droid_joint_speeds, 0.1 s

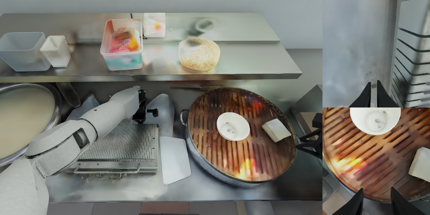R joints -24 -108 59 122 -65 -19 20, 379 -437 314, 36 36 -86, 70 -71 -1, 35. L joints 49 25 -73 -52 -18 25 75, 619 183 29, -20 2 -98, -98 -1 20, 8. Torso joints -135. Base. Camera 161 59 849, 57 0 -82, 1 -100 0

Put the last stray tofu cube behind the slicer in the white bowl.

[0.00, 0.00, 0.00, 0.00, 0.00, 0.00, 0.00, 0.61, -0.04, 0.30, 0.13, -0.46, -0.02, 0.15, -0.16, 0.92, 0.000, 0.000, 0.000, 0.00]
